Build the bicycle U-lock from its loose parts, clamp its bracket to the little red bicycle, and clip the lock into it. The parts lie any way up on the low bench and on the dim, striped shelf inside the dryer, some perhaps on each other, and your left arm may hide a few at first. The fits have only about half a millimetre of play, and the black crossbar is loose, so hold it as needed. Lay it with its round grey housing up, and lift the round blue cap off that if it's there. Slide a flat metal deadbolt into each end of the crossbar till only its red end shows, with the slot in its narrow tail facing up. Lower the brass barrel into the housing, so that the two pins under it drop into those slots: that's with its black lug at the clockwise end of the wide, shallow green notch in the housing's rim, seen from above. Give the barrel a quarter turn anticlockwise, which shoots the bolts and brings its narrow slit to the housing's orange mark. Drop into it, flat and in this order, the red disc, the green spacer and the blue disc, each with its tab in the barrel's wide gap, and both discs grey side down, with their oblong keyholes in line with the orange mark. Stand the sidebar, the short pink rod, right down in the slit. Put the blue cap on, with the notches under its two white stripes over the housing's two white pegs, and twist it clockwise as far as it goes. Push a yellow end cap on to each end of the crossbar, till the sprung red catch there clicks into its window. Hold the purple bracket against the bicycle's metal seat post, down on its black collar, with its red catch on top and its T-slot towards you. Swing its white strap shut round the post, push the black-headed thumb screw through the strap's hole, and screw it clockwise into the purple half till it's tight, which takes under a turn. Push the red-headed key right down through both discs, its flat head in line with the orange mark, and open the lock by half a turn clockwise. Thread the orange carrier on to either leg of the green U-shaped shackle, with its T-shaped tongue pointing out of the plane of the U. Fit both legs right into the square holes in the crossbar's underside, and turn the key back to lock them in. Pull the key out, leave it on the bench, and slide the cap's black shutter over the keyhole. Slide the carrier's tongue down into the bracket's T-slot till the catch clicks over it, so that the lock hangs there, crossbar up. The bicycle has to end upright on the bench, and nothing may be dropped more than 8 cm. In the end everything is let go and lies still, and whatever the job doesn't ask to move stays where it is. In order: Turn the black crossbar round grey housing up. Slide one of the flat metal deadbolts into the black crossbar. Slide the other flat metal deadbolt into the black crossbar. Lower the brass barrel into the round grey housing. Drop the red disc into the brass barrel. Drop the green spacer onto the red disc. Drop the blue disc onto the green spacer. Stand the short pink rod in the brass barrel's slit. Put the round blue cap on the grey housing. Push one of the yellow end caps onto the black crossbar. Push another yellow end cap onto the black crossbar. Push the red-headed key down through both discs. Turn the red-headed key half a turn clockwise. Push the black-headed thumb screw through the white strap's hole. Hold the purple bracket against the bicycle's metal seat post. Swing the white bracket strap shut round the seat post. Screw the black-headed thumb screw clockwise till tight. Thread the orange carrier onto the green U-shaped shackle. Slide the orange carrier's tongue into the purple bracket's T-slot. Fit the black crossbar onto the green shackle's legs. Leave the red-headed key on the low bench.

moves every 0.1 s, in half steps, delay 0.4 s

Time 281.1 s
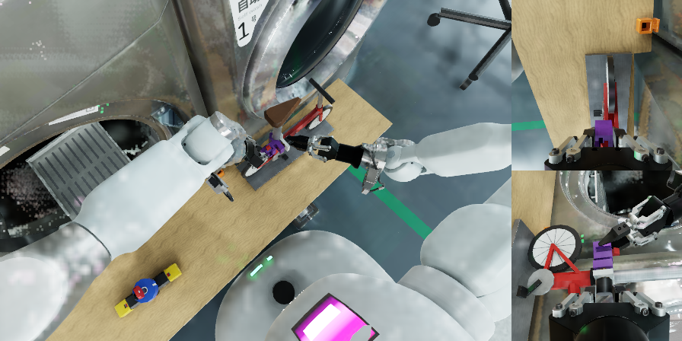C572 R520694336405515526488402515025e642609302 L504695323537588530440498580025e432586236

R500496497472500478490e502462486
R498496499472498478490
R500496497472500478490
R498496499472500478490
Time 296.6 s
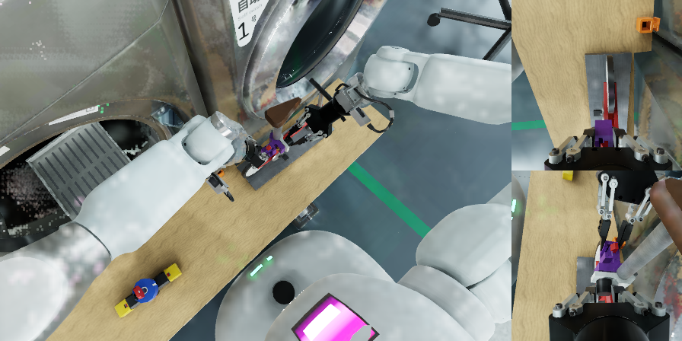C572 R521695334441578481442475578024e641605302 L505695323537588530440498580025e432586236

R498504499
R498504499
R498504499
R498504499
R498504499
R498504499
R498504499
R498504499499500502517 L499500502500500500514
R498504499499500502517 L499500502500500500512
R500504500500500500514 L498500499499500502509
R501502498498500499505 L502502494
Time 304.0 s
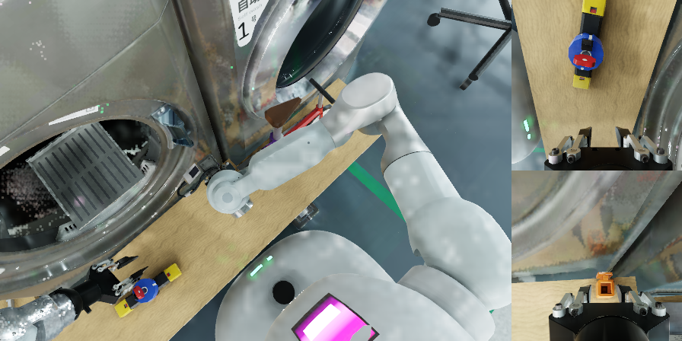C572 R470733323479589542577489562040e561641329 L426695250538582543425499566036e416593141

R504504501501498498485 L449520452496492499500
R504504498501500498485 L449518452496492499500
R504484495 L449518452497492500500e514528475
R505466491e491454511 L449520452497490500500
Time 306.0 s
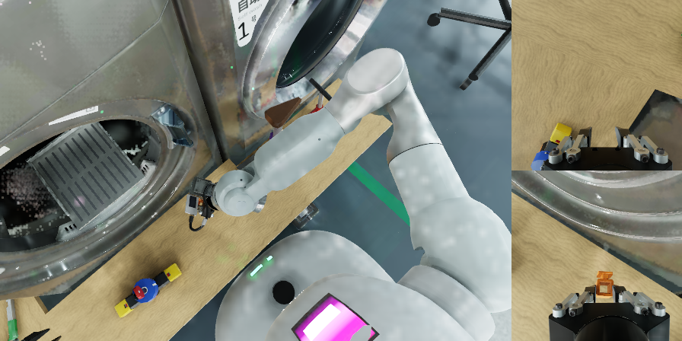C572 R457728296456590507518501598025e560626333 L370710209522589539409503542036e418603133

R506526502 L432518480489490506500
R504516501 L434516482489490506500
R497504503 L432518480489492506500
Re480470498 L434516484489492506500
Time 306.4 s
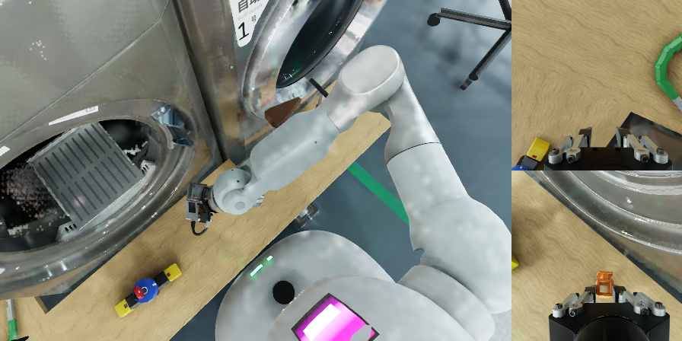C572 R453731291454589499505504600025e557624333 L356712205515592536406502535036e414601142

R502500501500500500518e479462497 L436522481488492505500
R503502503501500498518 L438524483489492504500
R504502501501500498514 L465522488492496503500
R500498503500500500505 L484540494493498502500
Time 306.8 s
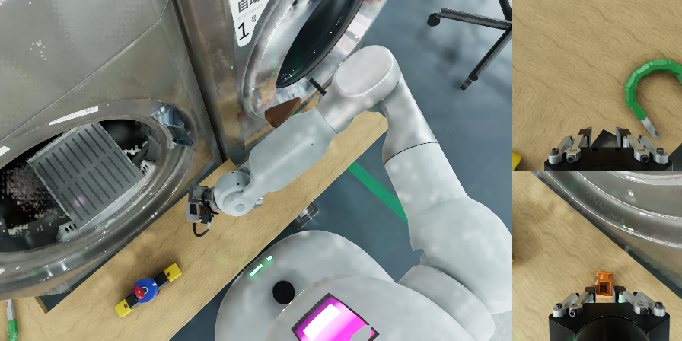C572 R453734291454589499504503600025e555622332 L342713201508594532404499527036e410602151

L489546501
Re484472497 L490548496494500500500
R503494503501500514500e514486505 L501534496493500499500
R507490501502498528500 L506516500
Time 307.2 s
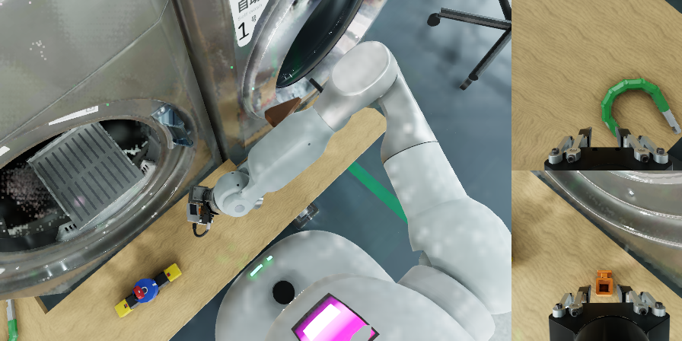C572 R454734291455589499504503600041e553619332 L331716199504596528403497522036e407606161

R521492497499502531500 L502506501
R517488499501502533500 L502504501
R517490496499500531500
R518494500499500531500
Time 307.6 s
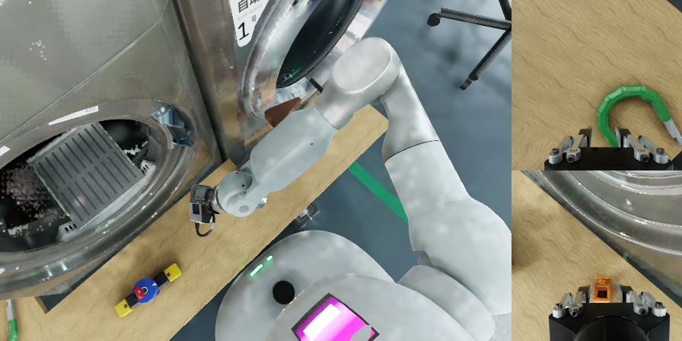C572 R452732292447585500503502600042e554617332 L330722199503596527402497522036e406611166

R517498502501502533500e558542498
R518502500499502531500e552548495
R514500502498502533500
R511500509501502533500
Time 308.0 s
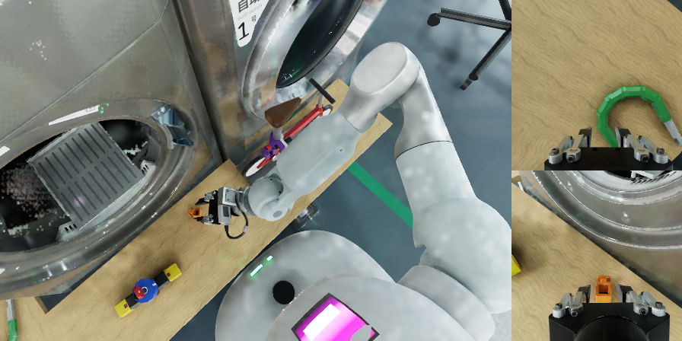C572 R453729291427569501503502600042e566624334 L330722199503596526402497522036e406611166

R515506508502502531500
R512504508501500533500
R512506508501500533500
R509506511504502532500e532568472
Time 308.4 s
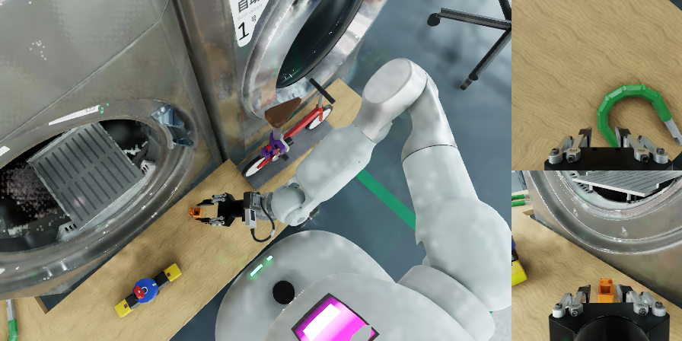C572 R454728290412548501502502600042e575633333 L330722199503596526402497522036e406611166

R505506507501500517500e526546480
R498500517
R494490513
hold
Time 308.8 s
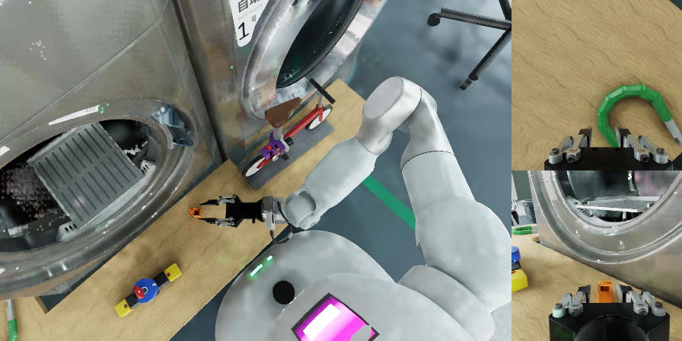C572 R456728290403524501502502600042e579643330 L330722199503596526402497522036e406611166

hold
R487510499499504502500 L499508502
R476524500500510500500 L500516503
R471528493e490548478 L500520503
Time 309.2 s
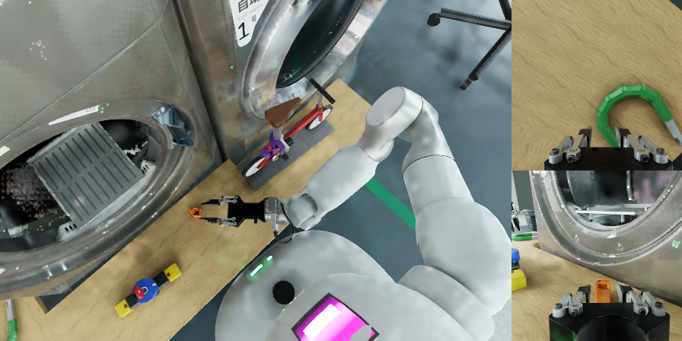C572 R456728291402520502502502600042e582649327 L330722199503597526402497522036e406611166

R471524493e501544477 L502520504
R481510507 L500512503
R489498504500500503467 L500512503
R497498497502500501467 L498514506
R500500497500500500477e518514492 L499518504
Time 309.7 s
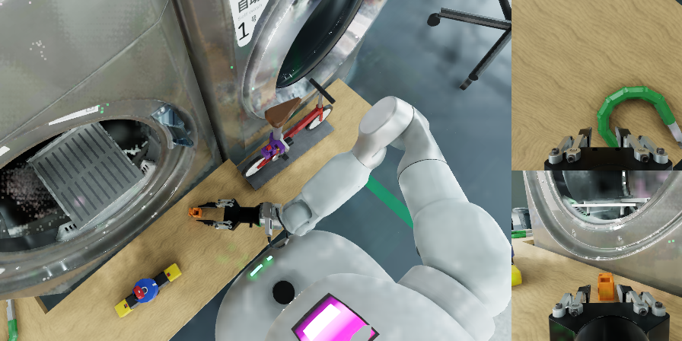C572 R452733291402520506506502600042e580654325 L330725199503597526402498521036e406613167

R498500496500498500486e522516490 L502518504
R500498503500500500486 L500516503
R500498503500500500486 L499514504
L500516503
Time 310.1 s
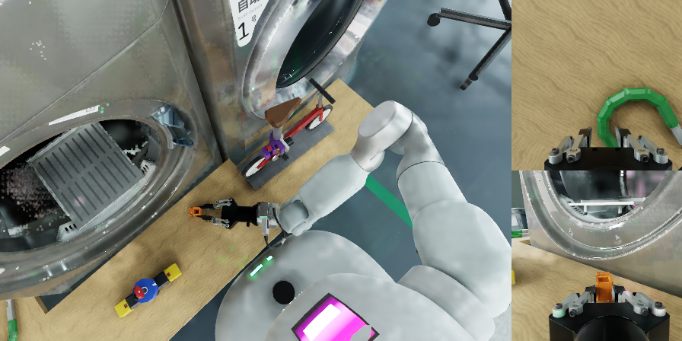C572 R451734292402520507507501600024e580657323 L330728199503597526402498521036e406616169

Re521514489 L503516503
Re522516487 L500512503
L497504503502500501470
L500500503502500501470
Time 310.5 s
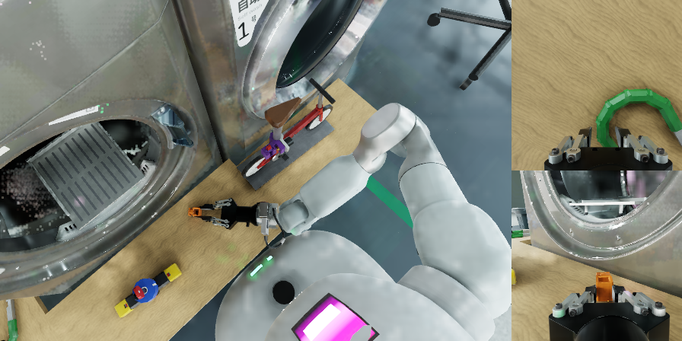C572 R451734292402520506507501600024e582658322 L330731200503597526402497521036e406618170

L502498501501500498480
L498496499501500498489
L496498499502500501489
L500498503502500501489
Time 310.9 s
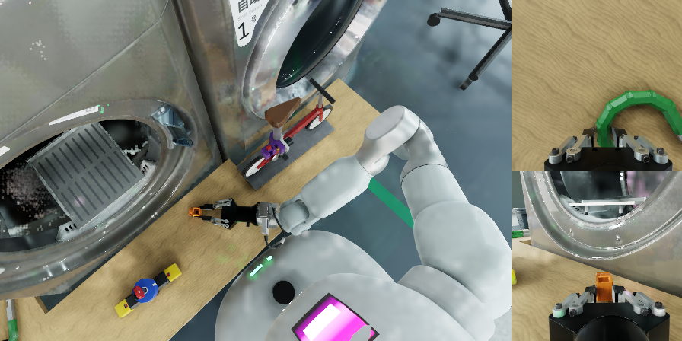C572 R451734292402520506507502600024e585659321 L330734200503597526402497522023e406620171

L500496500
L497496497
hold
hold
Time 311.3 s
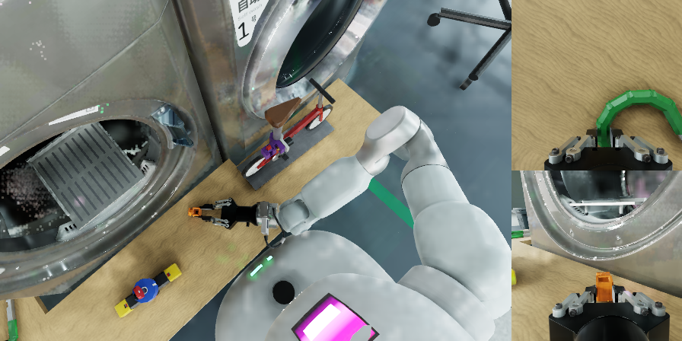C572 R451734292402520506507502600024e585659321 L330734200503596526402497522018e406620171

hold
hold
R500480500498502499490 L507482492
R500460500497502495490 L512460486
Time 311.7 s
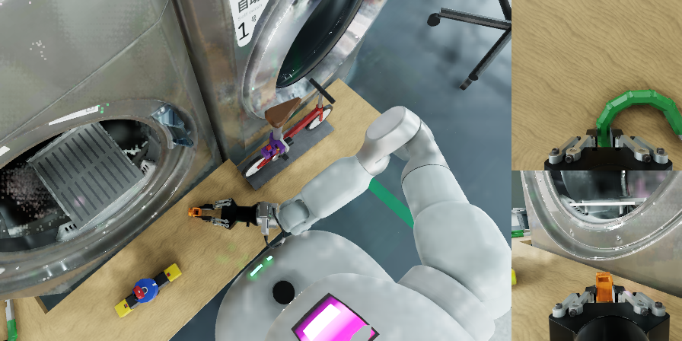C572 R451734292402520506506502600024e585659321 L330733200503596526402497522018e406619170

R497448503492504491490 L524448481510498498490
R499450504489506488490e528474511 L534446479520496496490
R500452500488506484490e527474508 L549458469528494493490
R497452503485508481490 L552466468534492492490
R495450503485508481490 L556474464535490491490
R497452500485506481490 L559476466535490491490
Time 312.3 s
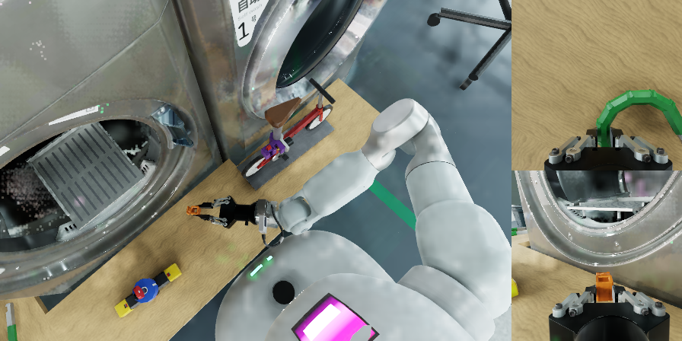C572 R451728292403525507508504600024e587655323 L334729198504596527403498522018e407613164

R496454502486508482490 L561478463533492489490
R496456505487508481490 L560478465533492489490
R496458502487508481490 L560480468532492491490
R495454503486510482490e488492505 L567482469529494491490
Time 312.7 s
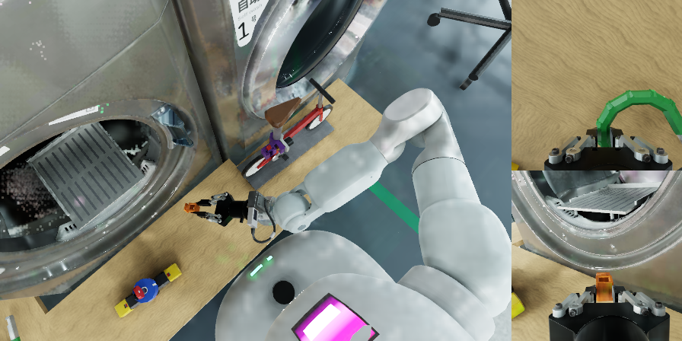C572 R451720292410542509516514598024e590649326 L347723191509587549402500518018e413609142

R493456502486510482490e482498503 L569482479524496491490
R490454505488512484490 L567480490522498493490
R489458509492516485490 L566474507520500496490
R489462509495516485490 L565474514513500498490
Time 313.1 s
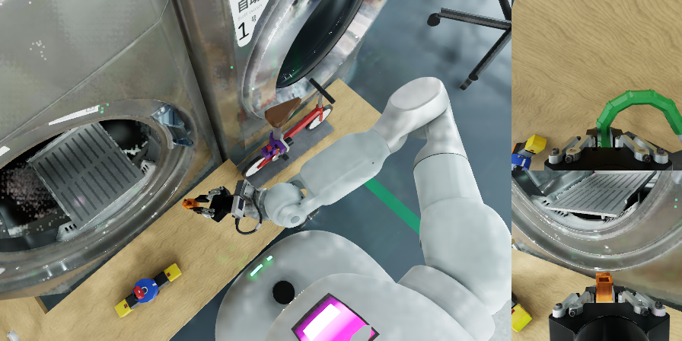C572 R453714293418557510525520595024e589644328 L359718186513572568401503515018e421611128

R491466508495518485490 L560468529510502501490
R491468513495520488490 L556468536506502502490e552502456
R490474515496522489490 L554472542502504504490e542494465
R491478519499522489490e443504498 L566488534494508500490
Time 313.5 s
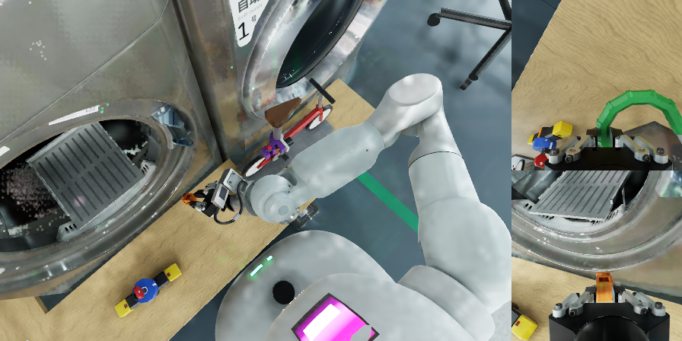C572 R453708295427568513537523590024e585643329 L372716184516564576401506515018e429613118

R490482518502522491490 L563488534493508502490
R490484520504524493490 L554478545496508505490
R493488517504524490490 L554476548495508503490
R494490519505524491490e432464502 L554476548493508505490
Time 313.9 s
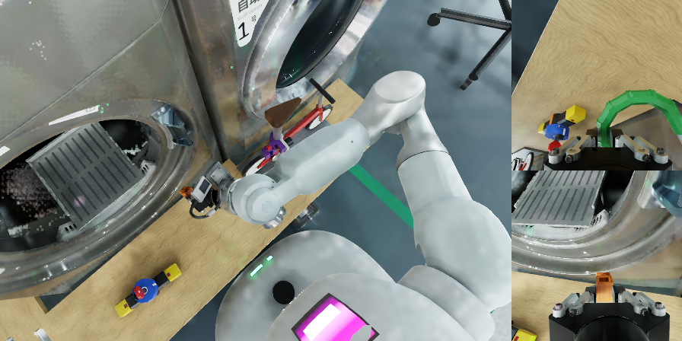C572 R453702299440577522555520581024e573642330 L384710193517562577402503519018e440614108

R493490517505524491490e434452503 L554476550495508506490
R498496520506524490490 L556476549495508503490e508484494
R497498519505524491490 L555476546495508503490e501482498
R499496523506526490490e427382495 L561486543492510503490
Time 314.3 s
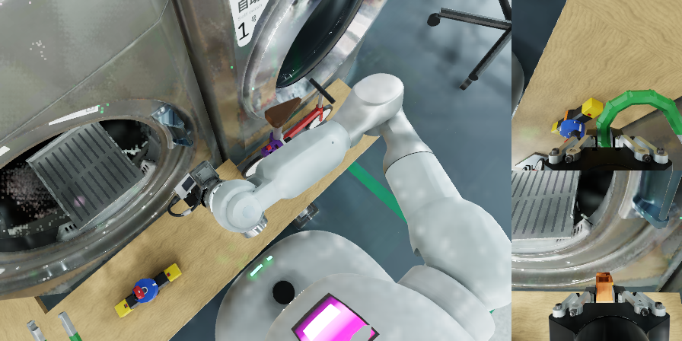C572 R453699304450580534570514570024e562641329 L394707201519567572403502523018e446614105

R501502514505514491490e450410493 L562486544492510503490
R498504506 L556478549493510505490
R506508502 L556478552493510505490
Re490458496 L554478553495510506490
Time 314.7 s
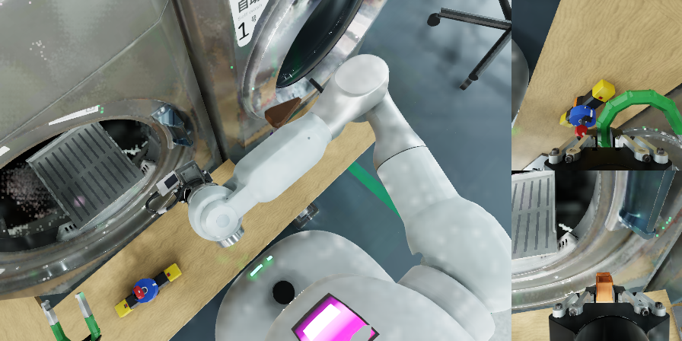C572 R453697308462581545583508556024e549627330 L404702211520571568404500528018e447612103

Re488444495 L556476554495510506490
L556476554495510506490e473490519
R503504500 L556480557498510506490e470490522
Re488450492 L563496550496508505490
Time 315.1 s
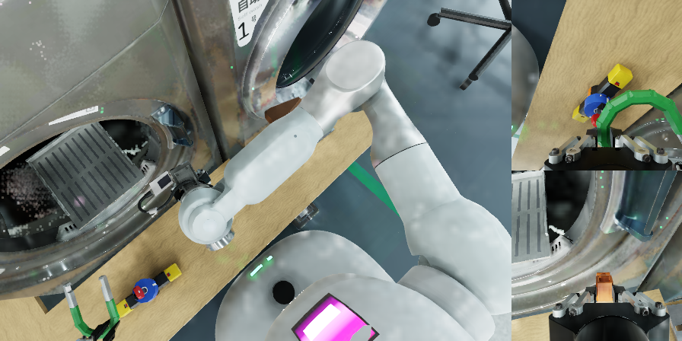C572 R453697309466581547585505553024e544617329 L415699219521576562405499533018e446612104

Re487442491 L561502551499504504490
R502500504 L559498557502502507490
R503504500 L559506554502500507490
L559510557506498508490
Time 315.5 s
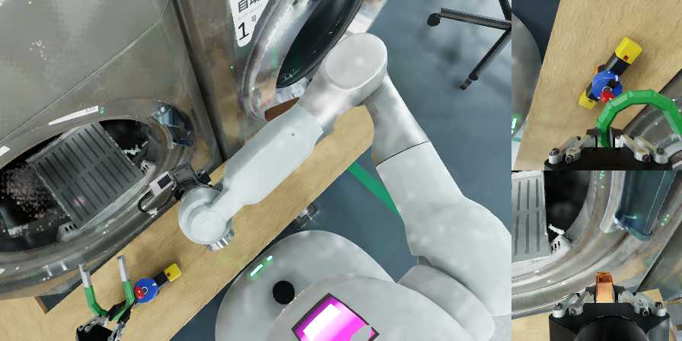C572 R453697309466581547585505553024e542611329 L424695229519579558407496536018e442611107

Re492464493 L557518556509496508490
Re492464493 L560524553509494508490
L556528552510492506490
L559532551510492506490
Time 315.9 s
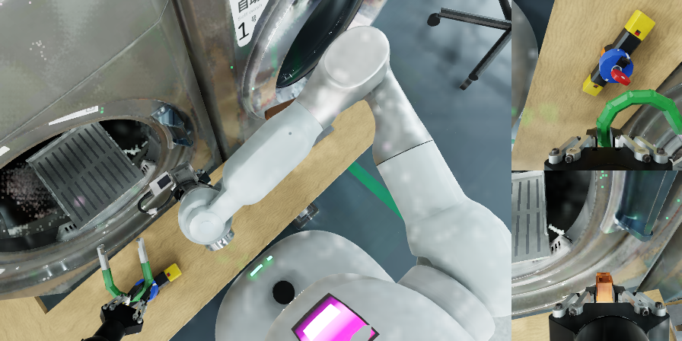C572 R453697309466581548585504553024e541606328 L433696240513579560406490534018e437611111

L557536550512490508490
L564538551513492506490
L568542549512492505490
L570542551512492505490
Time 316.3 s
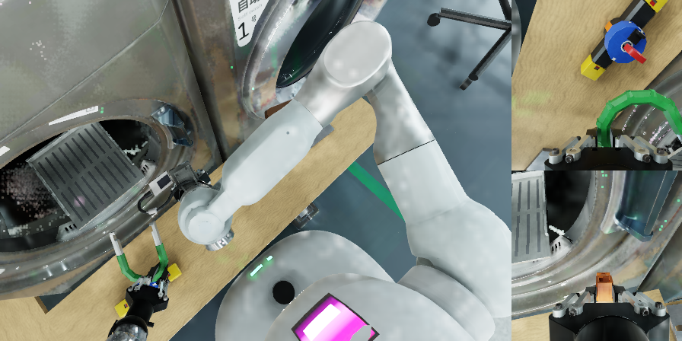C572 R453697309466581548585504553024e540603327 L440701251501574567405480523018e429612119

L576544550512492505490e457588609
L573546551512492505490e473606609
L582558543510492501490
Re497488497 L578554547511492502490
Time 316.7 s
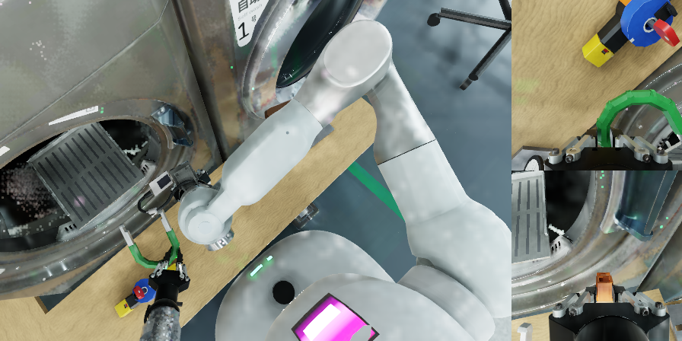C572 R453697309466581548585504553024e540602327 L445706260487567573405471510018e419616132

Re497488497 L573544553514492505490
L567538548512492505490
L558530537507496501490
R501508498 L546526530507498498490
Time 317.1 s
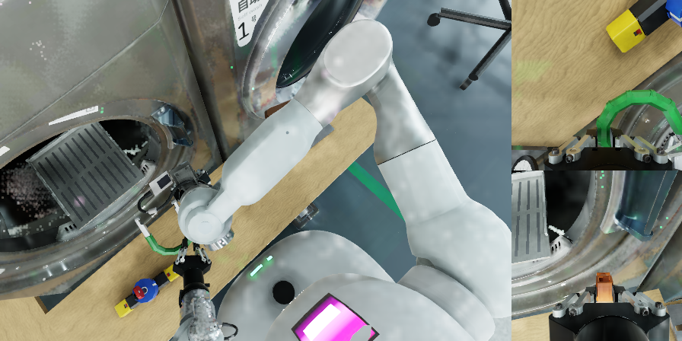C572 R453697309466581548585504553024e540602327 L452713270474558577407463497018e412633153

R503514497 L528522522507496501490e527550521
R503516497 L522522517e526546512
R501510496 L522522511503498500490
R501510496 L513518506
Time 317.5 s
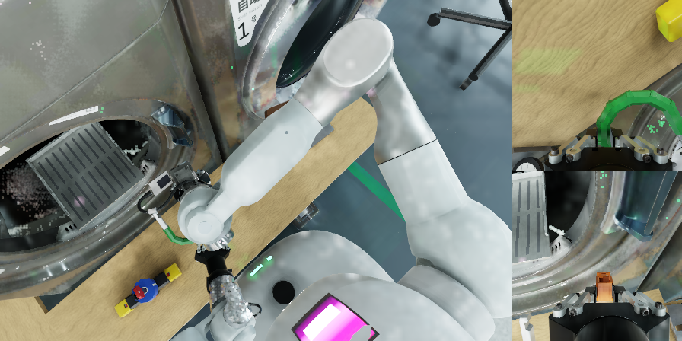C572 R453697309466581548585504553024e540601327 L462721279465550579410459486018e416652170

R501512496 L510516504
R503514497 L506514502
R501512496 L506514502
R501512496 L506514502e512514489
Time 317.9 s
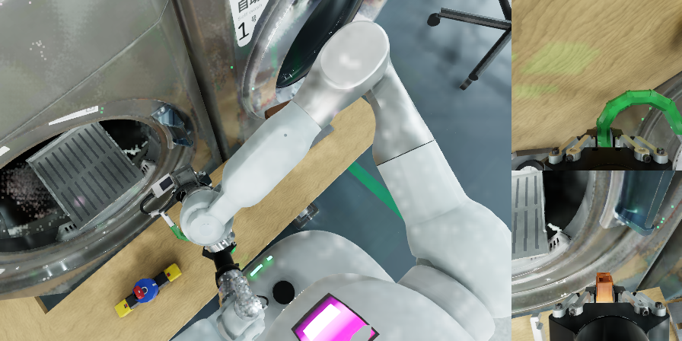C572 R453699309466581548585504553024e539602327 L464724282463547580411458483018e420659173

R500508497 L506510502e512514486
R500504500 L504508498
hold
hold
